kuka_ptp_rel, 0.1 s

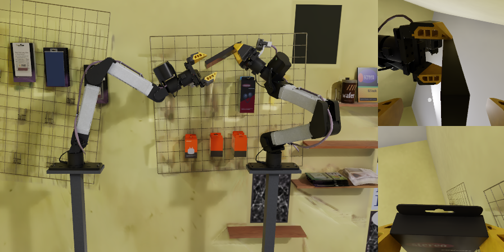R joints 32 22 35 31 -32 47, 84 -244 672, 24 77 59, 96 -9 -27, 65. L joints -80 105 74 60 5 -112, 75 -134 606, 6 -87 48, 29 48 83, 76. Camera -1370 -4 667, 98 -4 -21, -3 -100 1

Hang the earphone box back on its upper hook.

R: PTP_REL {A1 -2.95, A2 -0.19, A3 0.13, A4 1.31, A5 -1.62, A6 2.17}
R: GRIP(54.2)
L: PTP_REL {A1 0.12, A2 -1.97, A3 -4.36, A4 2.36, A5 0.28, A6 0.00}
L: GRIP(86.0)
